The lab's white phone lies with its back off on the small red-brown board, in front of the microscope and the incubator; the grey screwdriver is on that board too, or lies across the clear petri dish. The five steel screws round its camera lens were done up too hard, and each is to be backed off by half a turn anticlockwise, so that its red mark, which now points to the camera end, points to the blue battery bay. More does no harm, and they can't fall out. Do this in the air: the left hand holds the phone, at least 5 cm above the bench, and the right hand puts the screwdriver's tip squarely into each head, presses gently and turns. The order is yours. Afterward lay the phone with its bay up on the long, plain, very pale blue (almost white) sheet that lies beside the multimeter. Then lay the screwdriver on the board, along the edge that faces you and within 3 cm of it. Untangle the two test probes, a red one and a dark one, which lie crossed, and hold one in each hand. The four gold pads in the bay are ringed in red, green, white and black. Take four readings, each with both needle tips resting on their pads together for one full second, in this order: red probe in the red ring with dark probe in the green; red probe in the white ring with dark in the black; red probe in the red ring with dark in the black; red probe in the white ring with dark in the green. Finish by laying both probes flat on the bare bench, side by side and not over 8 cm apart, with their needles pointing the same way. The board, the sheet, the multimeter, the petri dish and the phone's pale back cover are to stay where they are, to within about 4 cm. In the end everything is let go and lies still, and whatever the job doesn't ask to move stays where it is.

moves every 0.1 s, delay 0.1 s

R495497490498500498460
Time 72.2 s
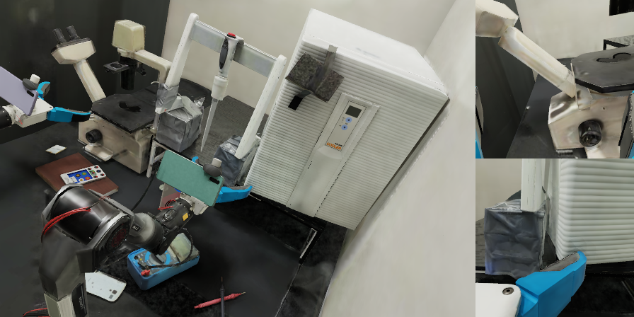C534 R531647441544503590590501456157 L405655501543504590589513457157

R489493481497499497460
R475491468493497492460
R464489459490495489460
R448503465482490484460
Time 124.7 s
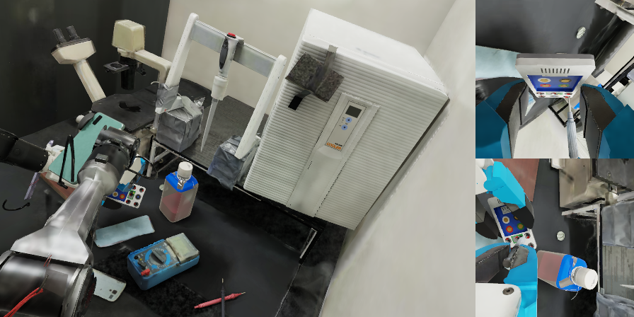C534 R471656420496578563541444572011 L466676429570559540510436576060

R503496503
R502497503
R501497503
R501498502
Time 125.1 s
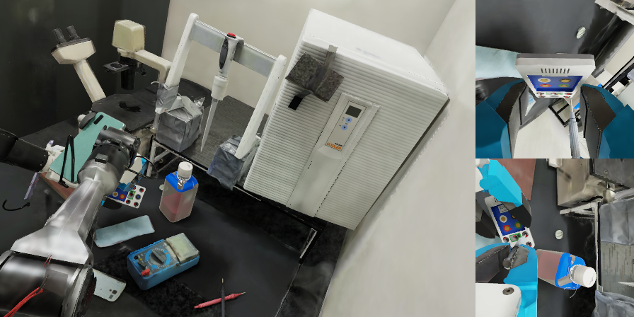C534 R472656420497577564542443571011 L466676428570559540510436576060

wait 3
R500500500
R499500499
R499502500
R499505500499500501491
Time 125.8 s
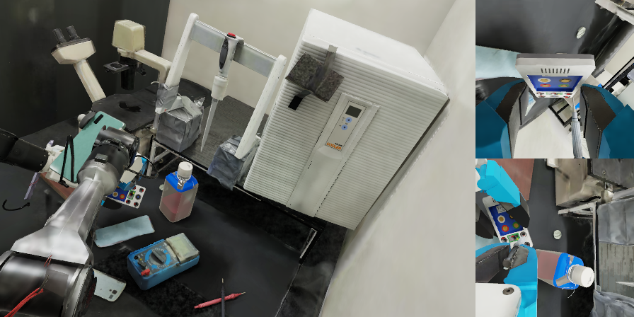C534 R472655421497577564542443570011 L466676428570559540510436576060

R500507500498500501491
R499510499497499501491
R499511499497499501491
R499510499497499501491
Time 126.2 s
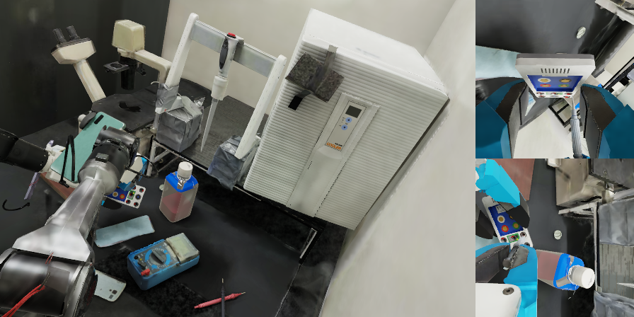C534 R472656421497577564542443571011 L466676428570559540510436576060

R498508499
R498507498
R498505498
R499504498
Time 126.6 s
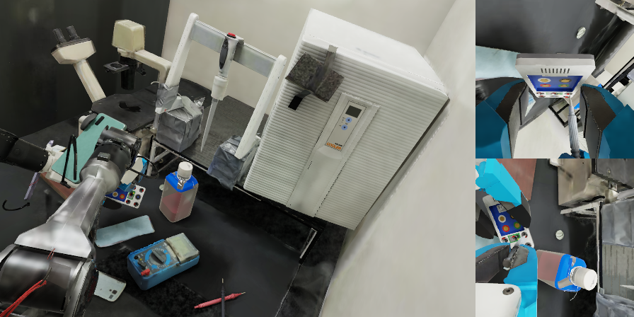C534 R472657422497578563541444572011 L466676428570559540510436576060

R499504498
R499504498
R499504498
R499504498
R499503498
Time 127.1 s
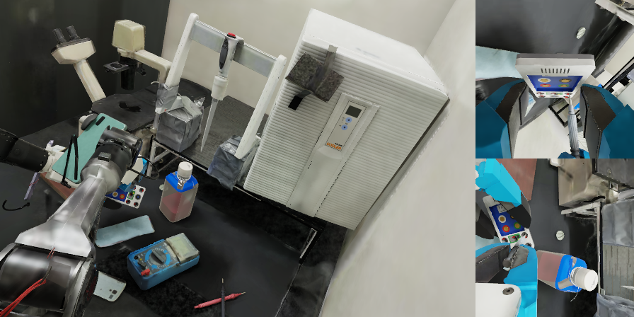C534 R472658422496578563542444572011 L466676429570559540510436576060

R499503497
R499502498
R499502498
R500502498
R500502498
hold
